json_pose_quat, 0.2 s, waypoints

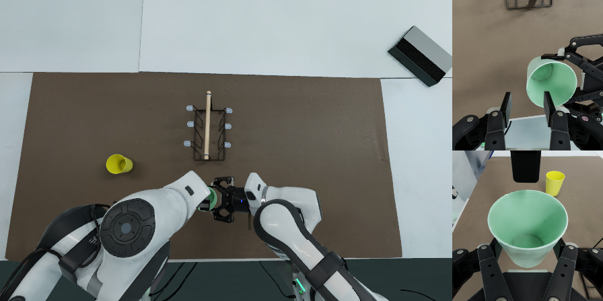R 397 57 185, 1 87 -50, 100 -1 0, 68. L 397 98 264, 0 -9 -100, -7 -99 9, 44. Camera 457 13 876, 14 -3 -99, 0 -100 3
{"right": {"position": [0.397, 0.057, 0.185], "rotation": [0.353, -0.616, -0.607, -0.357], "gripper": 0.068}, "left": {"position": [0.397, 0.098, 0.264], "rotation": [0.044, 0.998, -0.037, 0.002], "gripper": 0.044}}

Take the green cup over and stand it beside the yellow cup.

{"right": {"position": [0.394, 0.055, 0.183], "rotation": [0.352, -0.615, -0.609, -0.356], "gripper": 0.028}, "left": {"position": [0.399, 0.097, 0.265], "rotation": [0.045, 0.998, -0.038, 0.000]}}
